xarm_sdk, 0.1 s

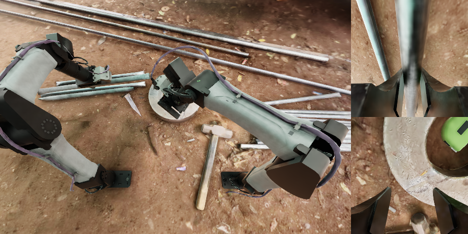R 308 2 125, 22 40 -89, 85 -53 -3, 66. L 447 430 104, 24 -9 -97, -96 -14 -23, 23. Camera 93 1 612, 33 1 -94, 1 -100 0
right.set_servo_cartesian([308.2, 2.2, 125.4, -178.3, -27.4, 57.4])
right.set_gripper_position(642)
left.set_servo_cartesian([447.0, 429.9, 104.4, -166.9, -7.0, -83.4])
left.set_gripper_position(222)

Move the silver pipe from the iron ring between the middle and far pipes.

right.set_servo_cartesian([261.5, -10.3, 133.3, -178.1, -23.8, 61.9])
right.set_gripper_position(561)
left.set_servo_cartesian([460.9, 453.6, 116.3, -166.6, -4.0, -82.0])
left.set_gripper_position(0)
